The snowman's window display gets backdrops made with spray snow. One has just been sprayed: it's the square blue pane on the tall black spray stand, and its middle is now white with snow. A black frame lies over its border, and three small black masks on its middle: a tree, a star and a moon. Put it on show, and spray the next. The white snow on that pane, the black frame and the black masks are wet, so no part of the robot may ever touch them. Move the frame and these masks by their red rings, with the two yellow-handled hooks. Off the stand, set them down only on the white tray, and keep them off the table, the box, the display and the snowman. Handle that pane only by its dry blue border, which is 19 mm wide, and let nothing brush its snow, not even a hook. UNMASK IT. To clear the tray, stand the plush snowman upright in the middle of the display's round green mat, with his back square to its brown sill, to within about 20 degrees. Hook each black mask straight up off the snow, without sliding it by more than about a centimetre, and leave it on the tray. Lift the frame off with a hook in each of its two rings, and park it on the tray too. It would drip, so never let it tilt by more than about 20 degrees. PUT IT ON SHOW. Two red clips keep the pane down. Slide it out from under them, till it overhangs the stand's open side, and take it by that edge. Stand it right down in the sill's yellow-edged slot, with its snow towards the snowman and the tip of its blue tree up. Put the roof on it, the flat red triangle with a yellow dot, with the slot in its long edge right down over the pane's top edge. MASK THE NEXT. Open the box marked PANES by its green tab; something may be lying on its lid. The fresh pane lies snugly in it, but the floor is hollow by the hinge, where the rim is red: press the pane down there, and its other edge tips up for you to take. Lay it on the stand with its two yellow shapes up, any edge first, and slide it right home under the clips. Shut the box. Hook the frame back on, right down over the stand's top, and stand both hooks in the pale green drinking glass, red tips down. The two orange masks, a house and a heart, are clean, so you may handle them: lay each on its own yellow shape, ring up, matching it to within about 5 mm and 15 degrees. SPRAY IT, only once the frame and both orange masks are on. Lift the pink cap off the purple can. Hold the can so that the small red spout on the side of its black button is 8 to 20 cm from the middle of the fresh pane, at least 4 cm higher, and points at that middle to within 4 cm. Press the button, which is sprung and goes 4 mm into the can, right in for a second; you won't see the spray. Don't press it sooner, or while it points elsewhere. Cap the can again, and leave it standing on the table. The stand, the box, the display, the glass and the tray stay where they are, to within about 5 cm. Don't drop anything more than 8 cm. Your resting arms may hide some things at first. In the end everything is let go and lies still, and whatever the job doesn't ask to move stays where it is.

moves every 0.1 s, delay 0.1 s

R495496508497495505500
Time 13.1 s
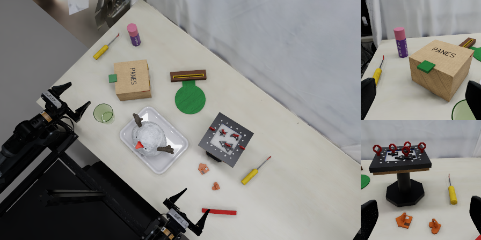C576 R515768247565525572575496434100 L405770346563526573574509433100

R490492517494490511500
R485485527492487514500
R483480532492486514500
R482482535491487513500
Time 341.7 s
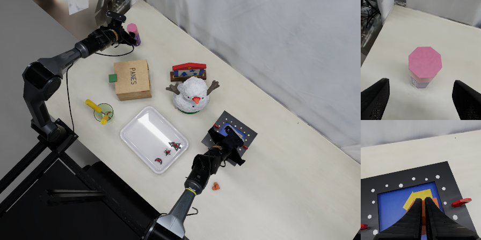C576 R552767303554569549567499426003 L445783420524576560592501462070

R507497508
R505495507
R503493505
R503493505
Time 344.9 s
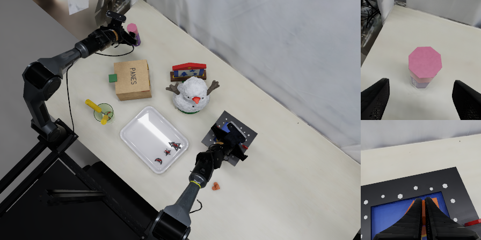C576 R555772308555566550568499427003 L445783420524576560592501462070

hold
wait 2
R500499500500500500514
R501500500500500500511
R500500500500500500505
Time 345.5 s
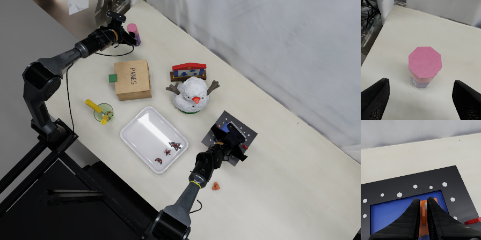C576 R555772307555567550568499427014 L445783420524576560592501462070

hold
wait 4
R497489498
R495478497
R490469488498498500517
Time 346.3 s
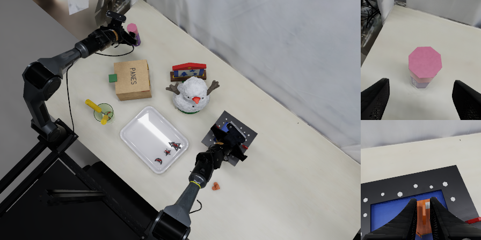C576 R555772307555567550568499427014 L445783420524576560592501462070

R487462480496497500517
R484474471493494501508
R484489464490491502500
R484500460489490503500
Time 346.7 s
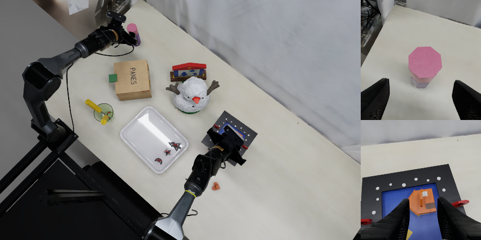C576 R549762300551570550573497431030 L445783420524576560592501462070

R485511458488490504500
R485515458488489504500
R485516459489489504500
R486519461490488504500
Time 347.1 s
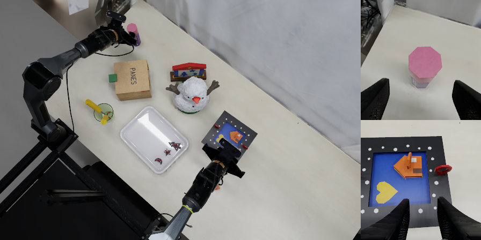C576 R545766286542579546581491441030 L445783420524576560592501462070

R487523463491487505500
R489523468492487505500
R490527472493486505500
R492530474494486505500
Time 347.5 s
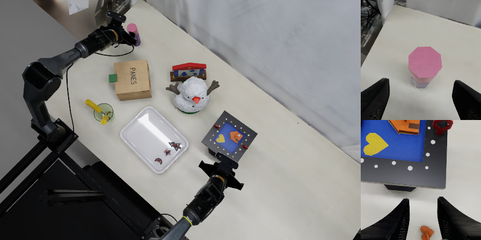C576 R541774274531585543588491454030 L445783420524576560592501462070

R492532476495486505500
R494535478495486505500
R495539480495486506500
R495539482496487506500
